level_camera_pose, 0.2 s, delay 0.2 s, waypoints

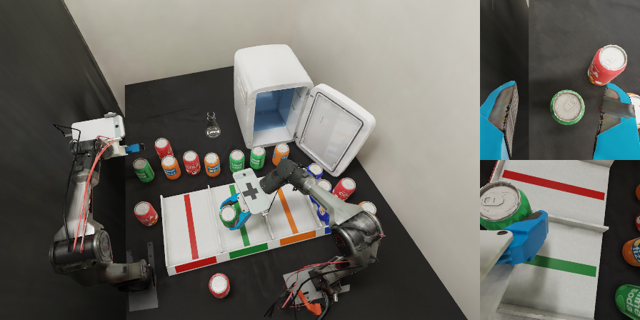R -27 862 323, -67 72 -18, -37 -12 92, 74. L -418 756 558, -14 79 60, 98 3 20, 74. Camera 971, 1 83 56, 100 -2 0
R493716331433572482463488592074 L395689389486579560598503520074

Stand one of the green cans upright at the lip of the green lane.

R491713324427565481477503597035 L396689389485579560598503520074
